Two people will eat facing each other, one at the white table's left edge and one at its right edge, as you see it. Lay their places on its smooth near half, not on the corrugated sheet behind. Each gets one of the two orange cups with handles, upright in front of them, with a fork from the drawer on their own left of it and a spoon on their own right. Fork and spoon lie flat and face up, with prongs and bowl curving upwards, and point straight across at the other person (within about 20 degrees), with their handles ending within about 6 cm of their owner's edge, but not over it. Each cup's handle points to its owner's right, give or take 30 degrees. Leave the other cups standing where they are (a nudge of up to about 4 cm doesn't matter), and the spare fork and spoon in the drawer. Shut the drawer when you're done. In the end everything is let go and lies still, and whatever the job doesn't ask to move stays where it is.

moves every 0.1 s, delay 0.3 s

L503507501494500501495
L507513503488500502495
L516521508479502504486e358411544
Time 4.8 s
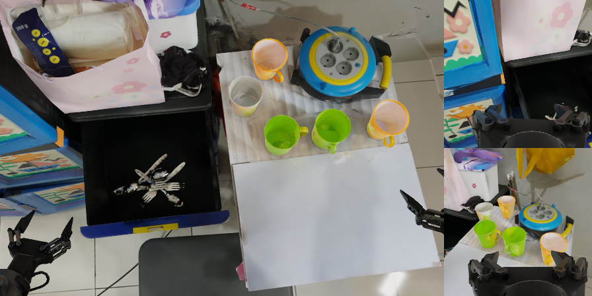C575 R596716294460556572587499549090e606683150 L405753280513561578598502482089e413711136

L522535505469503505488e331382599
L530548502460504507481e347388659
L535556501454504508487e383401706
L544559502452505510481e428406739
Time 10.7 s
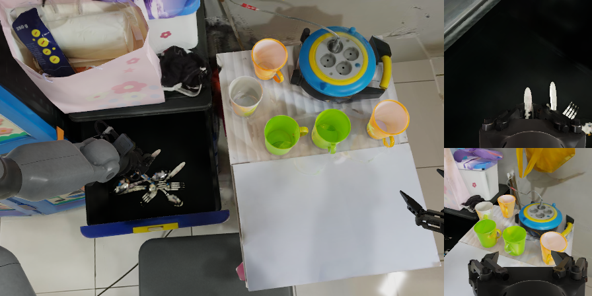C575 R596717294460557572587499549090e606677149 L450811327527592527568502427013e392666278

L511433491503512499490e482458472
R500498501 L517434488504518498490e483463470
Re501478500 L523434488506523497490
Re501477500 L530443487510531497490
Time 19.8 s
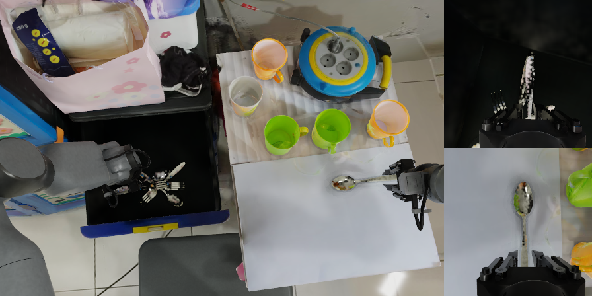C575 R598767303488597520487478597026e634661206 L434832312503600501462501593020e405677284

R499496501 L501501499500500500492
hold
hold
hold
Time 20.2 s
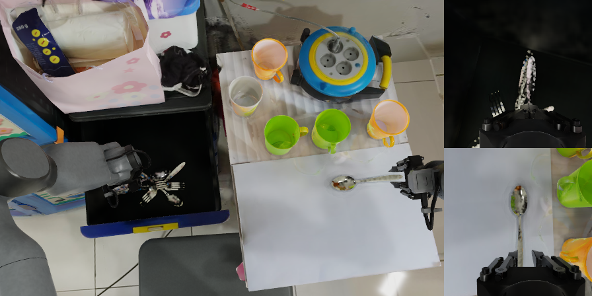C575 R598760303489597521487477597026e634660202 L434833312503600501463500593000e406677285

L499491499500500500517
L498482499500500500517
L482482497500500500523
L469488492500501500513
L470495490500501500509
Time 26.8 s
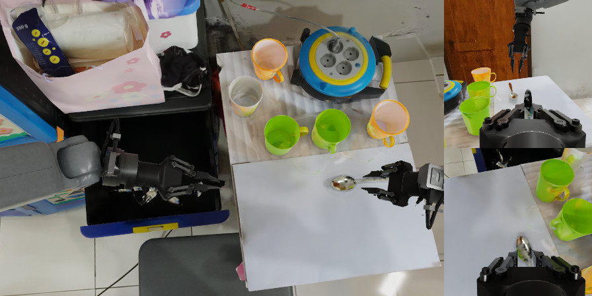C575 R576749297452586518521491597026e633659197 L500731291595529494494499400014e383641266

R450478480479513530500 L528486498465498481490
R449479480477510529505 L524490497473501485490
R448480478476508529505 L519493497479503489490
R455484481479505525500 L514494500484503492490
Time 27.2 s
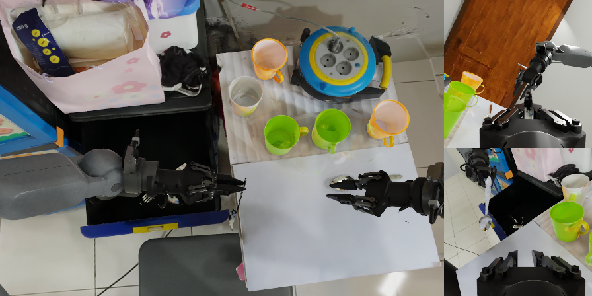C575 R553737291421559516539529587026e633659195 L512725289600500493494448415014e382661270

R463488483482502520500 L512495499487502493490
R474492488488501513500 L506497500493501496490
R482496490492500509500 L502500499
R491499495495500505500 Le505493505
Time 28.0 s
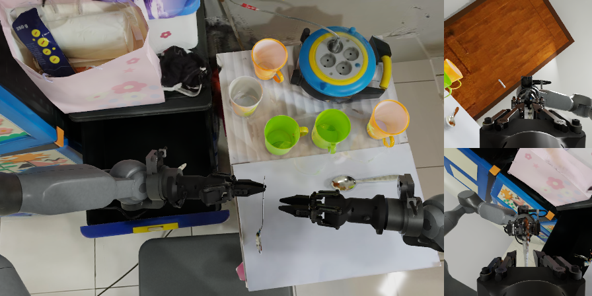C575 R528725282402516512520575562030e634661204 L521721288598481493480424438014e388674275

R500502499
hold
hold
hold
hold
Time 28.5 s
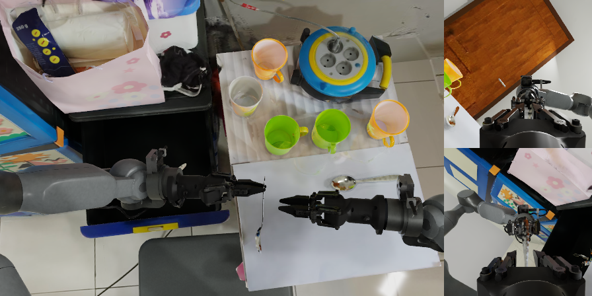C575 R528726282402516511520576562030e634661204 L521721288598481493481424438014e389673275

R495503501
R490505502501501500500
R480506502501501501500
R474506501
R478504499
R485501499
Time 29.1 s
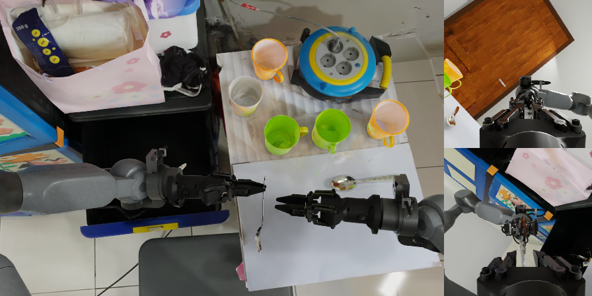C575 R525727283402517513521575562030e634662206 L521721288598481492480424438014e389673275

R493500500500500501470
R497499499500500501470
R499499499500500500480
R501501500501501500489
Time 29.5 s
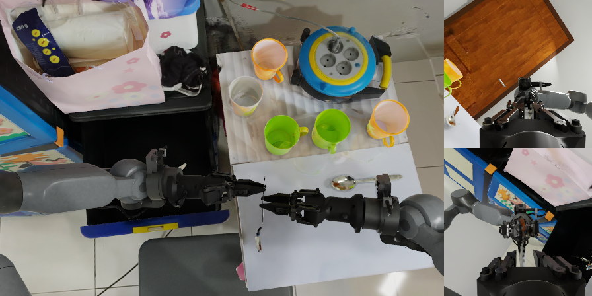C575 R518729284402516513521576562025e635664211 L521721288598481492480424438014e389673275

R501501501501501500489
R501501500500500500489
hold
hold
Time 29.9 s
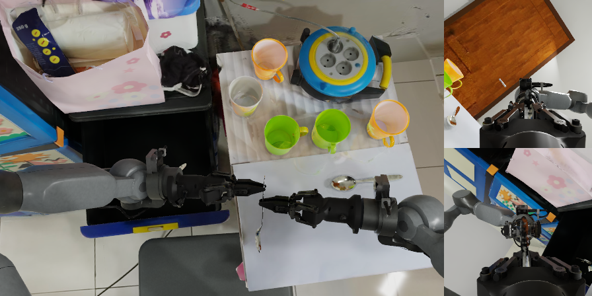C575 R518729284402515513520576562012e635664211 L521721288598481493481424438014e389673275

R501501501500500500514
R501501501500500500513
R500500501501505501510
R498498500502509504500
R499498498503516511500
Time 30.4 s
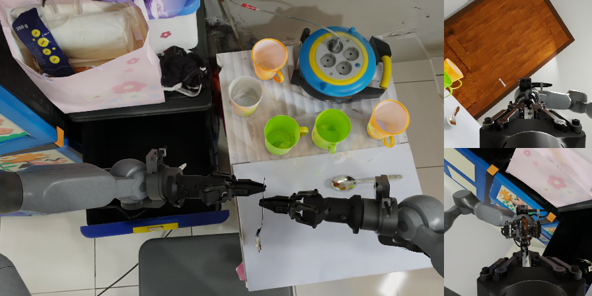C575 R518729284402515513520576562022e635663210 L521721288598481492480424438014e389673275

R500499498504522516500
R499503493502519517500
R497503493501515516500
R496503494501508512500
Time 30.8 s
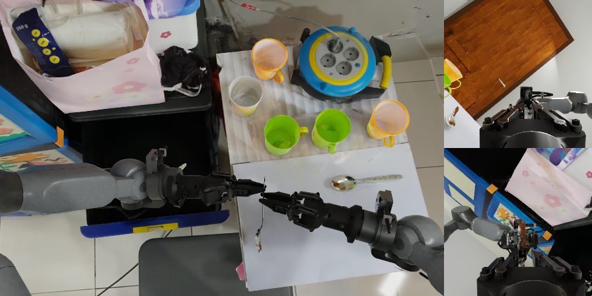C575 R519727286405503532524573564024e635663210 L521721288598481492480424438014e389673275

R495503493500503508500
R497501497500502504476
R497500498499500502476
R499500500500500501485
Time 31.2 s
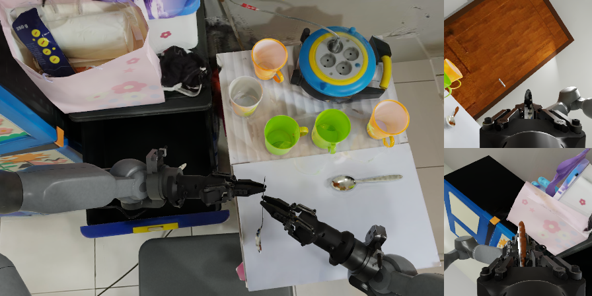C575 R519728285415484550522575562024e634667220 L521721288598481492480424438014e389673275

R500501500500500500489
R500501500500500500489
R500501500499500500489
hold
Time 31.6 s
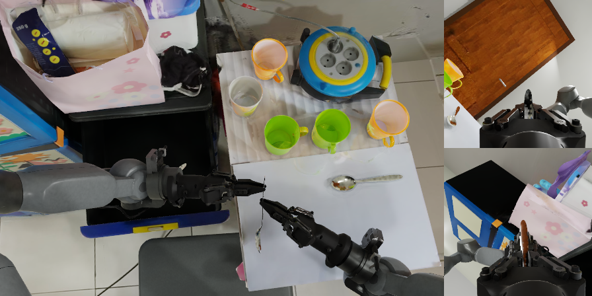C575 R518728285416481550521575562012e634669223 L521721288598481493481424438014e389673275

L500499500500500500516
L500499500500500500516
L500499500500500500513
R500498500
R500500500502500494490 L491503502e501493501
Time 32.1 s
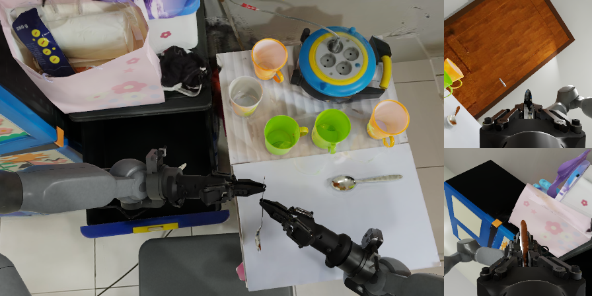C575 R518728284416482551521576562012e634668223 L521721288598481492480424438020e389673275

R501503501503499488490 L482505502e497491498
R505506504506497476490 L465515503502500505500
R508510506509495465490 L450523505503499510500
R512506506513491463490 L444533511507498520500
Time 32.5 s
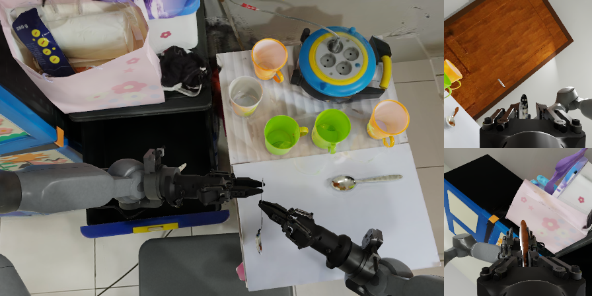C575 R518730283413490549526574562012e634665216 L517721288598481492480424438029e387670274

R512506503513487463490 L446539512510499527500
R512510497511482464490 L446539515512500530500e483459476
R511511490510477465490 L446540513512501531500e487463477
R512515481508472468490 L446538514511501530505
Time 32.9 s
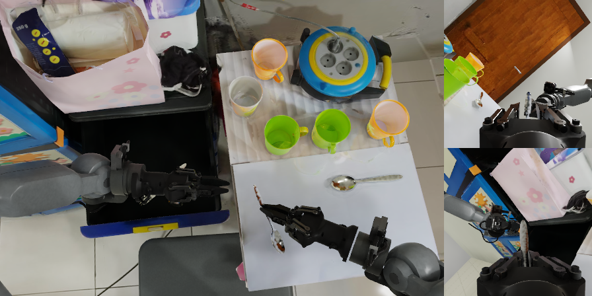C575 R521739282413534536549546574012e633657200 L497733292599507492499429430029e380660267

R511516473506469472490 L446538513510503530505
R513521464503466475490 L445539513510504530505
R514525455500463477490 L445538513510505530500e509475499
R511534458497467483490 L446540512509506530500e512481505
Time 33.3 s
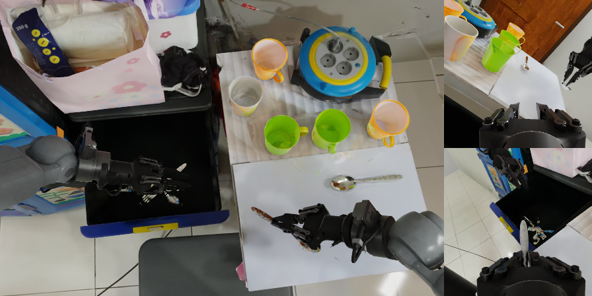C575 R528748272431572509532519593012e633658200 L475750297587550494525448418033e377645261

R506541463495472489490 L448541512508507529500
R502540478496484494490 L453546510507509528500
R497535490497495499490 L456552508506509526500
R498525496 L466559504505509522500e521521529
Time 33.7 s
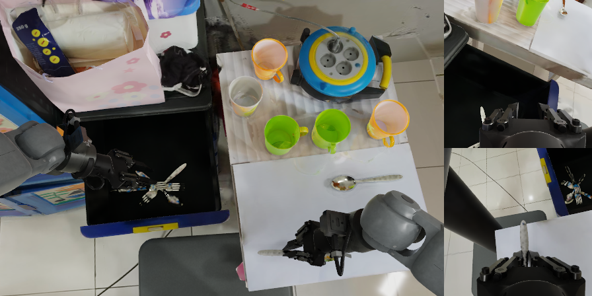C575 R534763256457588479492519598012e635664215 L454767303557582498533474409035e383637263

R499517497 L472563501503509519500e519533529
R499508499 L483565499502508514500
R499503499 L489565500503508512500
L490558498502507510500
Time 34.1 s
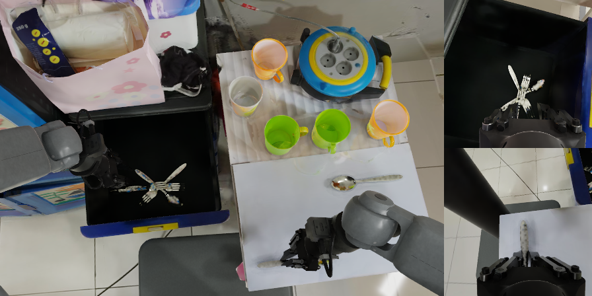C575 R533773253459588475488522597012e634669223 L440787306531595500527492404035e392639272

L492549498501507508500
L493533501501505506500e508528508
L495521500501503504500e502519503
L498509502
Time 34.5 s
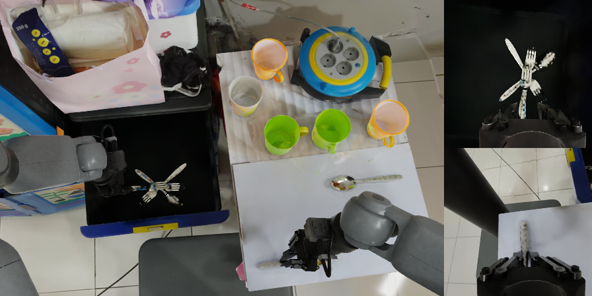C575 R533774253459587475488522597012e634670224 L436813306514599502516499401035e401656282

L499504500
hold
hold
hold
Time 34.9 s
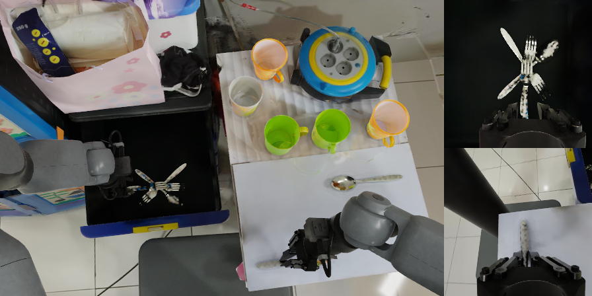C575 R533774253458587475488522597012e634670224 L435818306511599502514500401035e403662284

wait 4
R500500500500500500515 L502506501
R500499500500500500515 L505512502
R500499500500500500512 L510523504500501500488
L512531505500502500488
R502492502 L509529504500501500491
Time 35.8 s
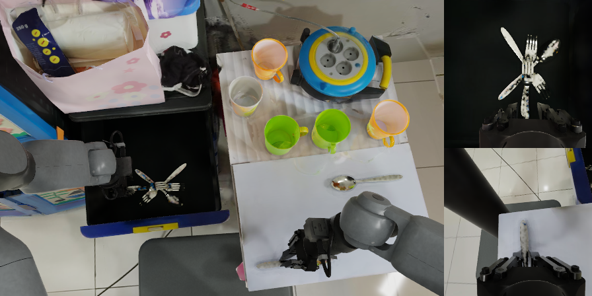C575 R533774253458587475488522597018e634670224 L435820306511599502513501401035e404664284

R504484503 L504524502
R506472507500501505500 L502516502
R507464508499501510500 L502510500
R510473510499503508500 L502504501500500499477e497506498
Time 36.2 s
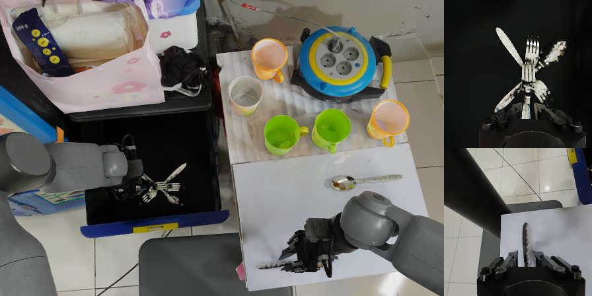C575 R533772252458587474487523597025e634669223 L439831307510599502511501401023e408673286

R508483510499503506500 L501502500500500499477
R504492505500501503500 L499500500499499500487
R503498504 L499500499499500500494
R501499502 L499500499500500500494
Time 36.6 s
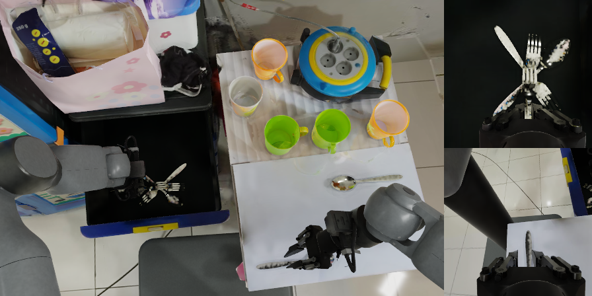C575 R535760254447580472485523596025e635664215 L440835308511599502511501401006e409677286

R501499502 L500500499500500500494
hold
hold
hold
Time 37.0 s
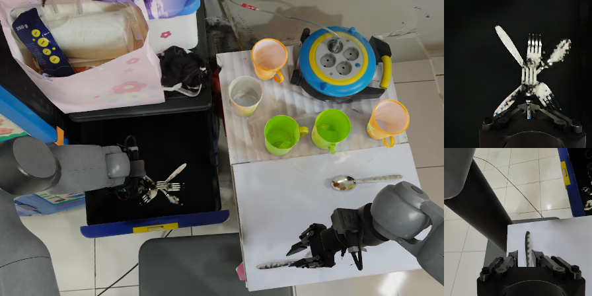C575 R536760254447580473485523596025e635663213 L440835308511599502511501401006e409678286

hold
L501491500
L504482500
L509463502
L513449503
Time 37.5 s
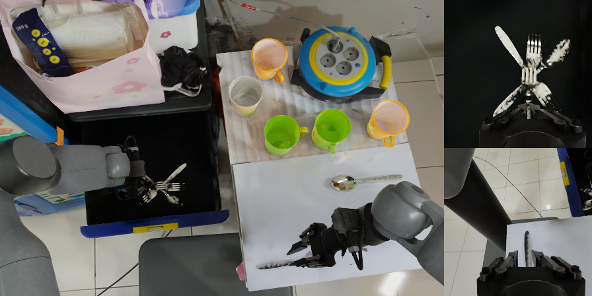C575 R536759255447580473485522596025e635663213 L440834307511599501511500401006e408675286

L514441504501497496494
L514440502500494493494e470458481
L510438501499490489494e459462471
L513434502499488486494
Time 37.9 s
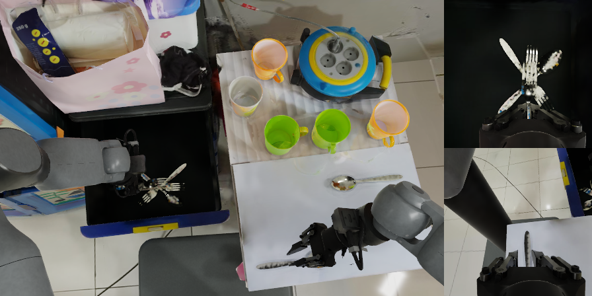C575 R536759255447580473485522596025e635663213 L442819308511599502513500401006e405664285

L512431502498486485494
L513430502497486484494
L517432501497487483494e461482454
L523433500497487482494e463491453
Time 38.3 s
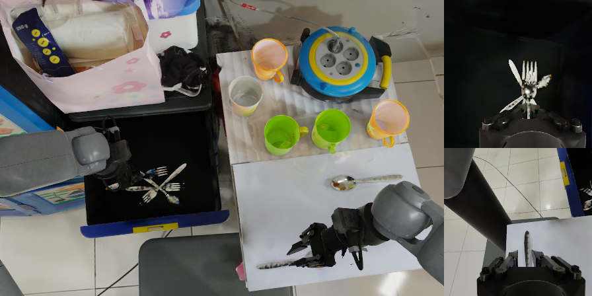C575 R536759255447580473485522596025e635663213 L446794308526597501528494404006e390649274

L536438496496488479494
L544443494496489477494
L551453489495491477494
L556460487496493477494
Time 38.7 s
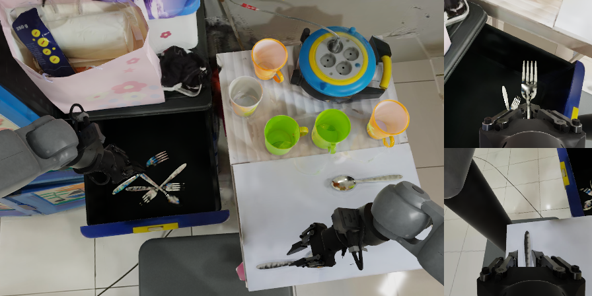C575 R536759255447580473485522596025e635663213 L456763306552585503544475414006e374642256

R498495505498505504500 L560465484495495477494
R496490509496510508500 L560468483494495477494
R495482519491519516500 L560468484494496477494e498526506
R493473526486526524500 L559469483494496478494e500528510
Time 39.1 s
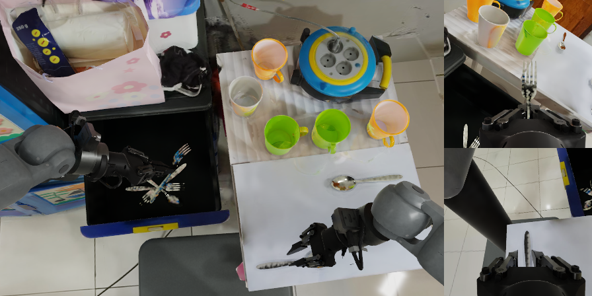C575 R535759255445579473486523596025e635663212 L475747302575566504543456421006e369645250

R497473531481527526500 L559468484494496478494
R497473530478524528500 L560468482493498478494
R495473530476519529505 L552473484494499480494
R494474529474515530505 L544477486495500483494
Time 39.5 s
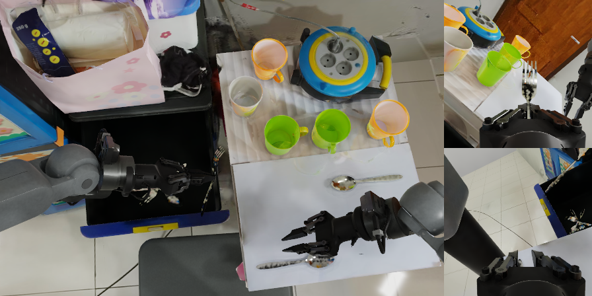C575 R531746266415551485507538592025e634661210 L502732295593535506529434431006e370656254

R493478525476510528505 L529485491496500489494
R493484520479506524500 L519490494498500493494
R494490512485502516500 L509495498499500497494
R495496506490500510500 L504498499
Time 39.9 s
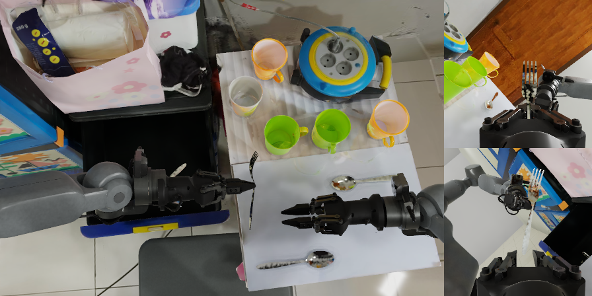C575 R530733278401510497504566575030e635665216 L517723290599514505514424437006e374664262

R497499503495500505500 L501498500
R498503499 L501498500
R499502498 L501498500
R499501499 L501498500
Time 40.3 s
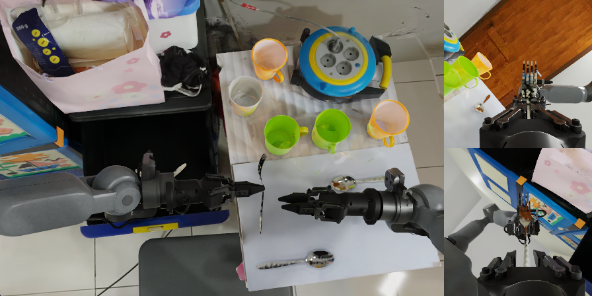C575 R528728283401488501491577563031e634671226 L521722288599511505511422438006e376666264

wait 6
R494500500500499499500
R488500500
R479497499501498499500
R473496499
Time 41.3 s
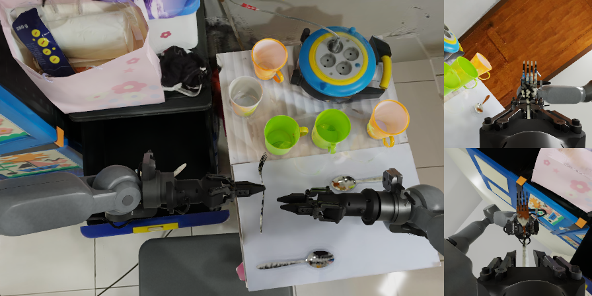C575 R528729283401487501491578562031e633672227 L521722288599510504511422438006e376666264

R478495499
R486495500
R494496501501499501469
R497497501501499501469
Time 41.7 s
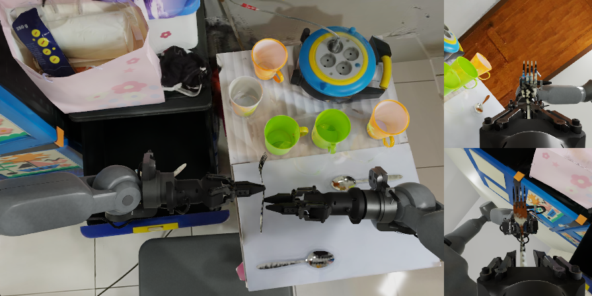C575 R520729283401489499491579561031e633673229 L521722288599510504511422438006e376666264

R499499502501500500479
R500499502501500500490
R500499502501500500490
R500499502501500500490
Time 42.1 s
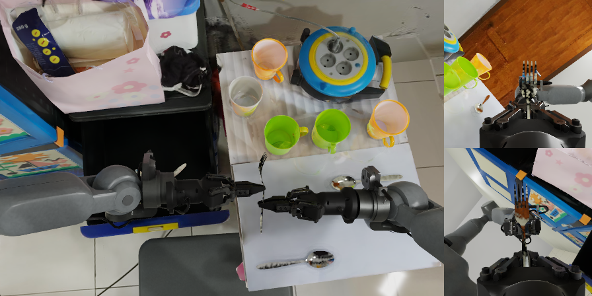C575 R517728282401488498490578561011e633674230 L521722288599510504511422438006e376666264

R500499502
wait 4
L500500499500500500524
L500500499500500500524
L499501500500500500519
L498501502500500500505
R508504497502500495490 L492501501
R516507495505500491490 L486500500
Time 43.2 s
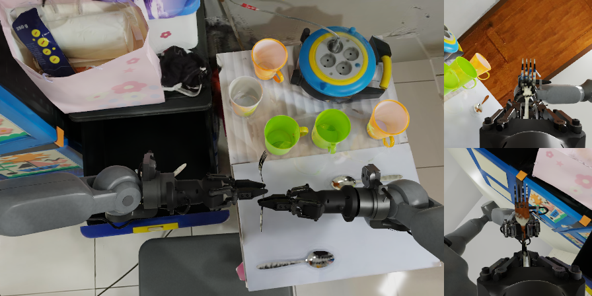C575 R517728283401488498490578562011e633674230 L521721288599510504511422438027e376666264

R534511493511498482490 L476499499
R548516491516497475490 L470497497
R559517493520495472490 L476498499
R562519490520493470490 L485498499
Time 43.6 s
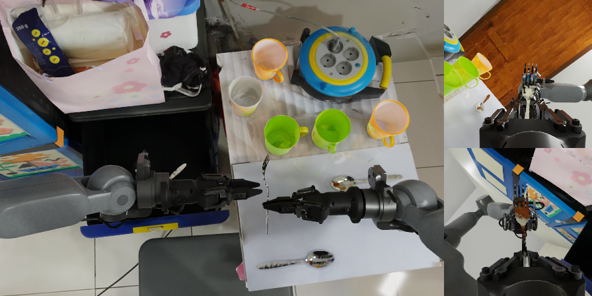C575 R521731281400499496497575566011e633670225 L517721288599510504510422438029e374666261

R562517491519490470490 L493499499
R562517490517488470490 L497500500
R561517491516485471490
R560517489514483471490
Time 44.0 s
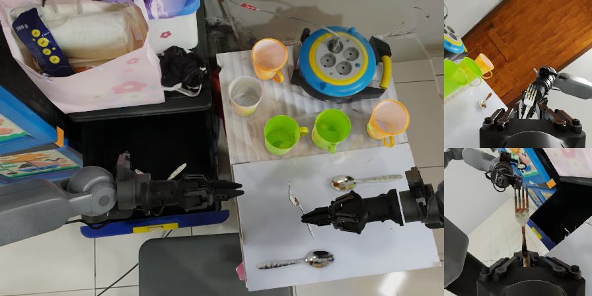C575 R547742274413548489516550585011e634660206 L509721288599510504511422438029e369664254

R559518489511481471490
R558518487509480471490
R557520487506478472490
R557520485504477473490
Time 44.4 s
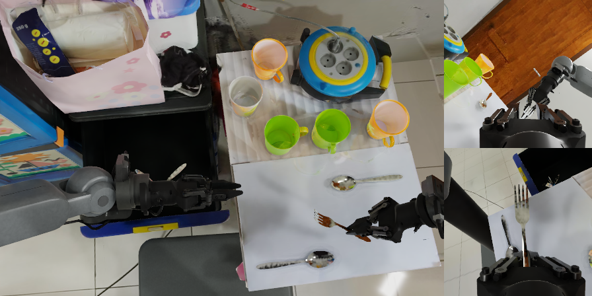C575 R573750269446582483509526596011e633656198 L508721288599510504511422438029e368664254

R543529488501482479490e500489513
R530538489499486485490e501492521
R515538489497492492490
R501532491497498499490
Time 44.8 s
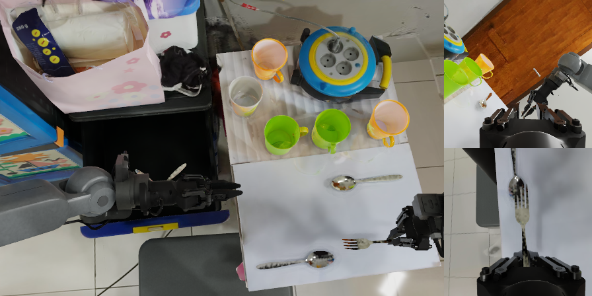C575 R594758264483596480491519598011e633654198 L508721288599510504511422438029e368664254

R500523495
R501516496
R501508497
R500504497
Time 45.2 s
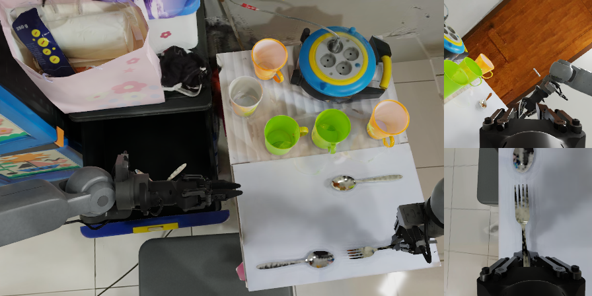C575 R599772262494597477484522596011e633653204 L508721288599510504511422438029e368664254

R501502498
R501501498
R501501498
R501501498
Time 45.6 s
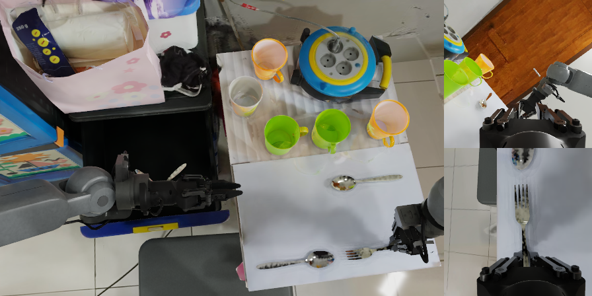C575 R599774262494597477484522596011e634654206 L508721288599510504511422438029e368664254

R501501498
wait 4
R500500499500500500516
R500500500500500500516
R500499500500500500513
R500499500501500500505
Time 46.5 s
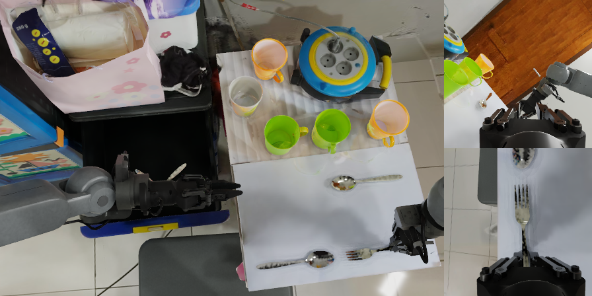C575 R600775262494597476484522596011e634654206 L508721288599510504511422438029e368664254

R500491501
R500484502
R500471506499500505500
R499463508498501509500
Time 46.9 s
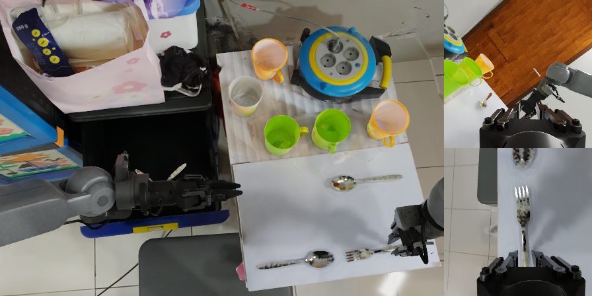C575 R600774261494597476484522596025e634654205 L508721288599510504511422438029e368664254

R503470511500502508500e497487493
R503480509501502507500e497486497
R504491501499501503500
R503497501
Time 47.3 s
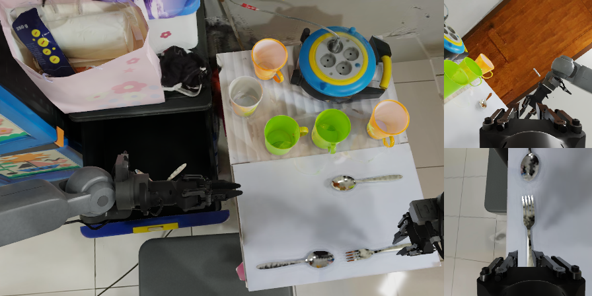C575 R598762263484595474482523596026e633652202 L508721288599510504511422438029e368664254

R500500501
hold
hold
hold
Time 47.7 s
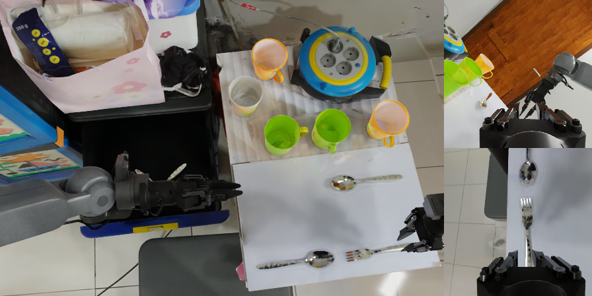C575 R600760263482595473482523596026e632649202 L508721288599510504511422438029e368663254

L495506503500499503500
L489512506501499507500
L475524513502499514500
L465533518502499519500
L458539523503498521500
L456540523503498522500
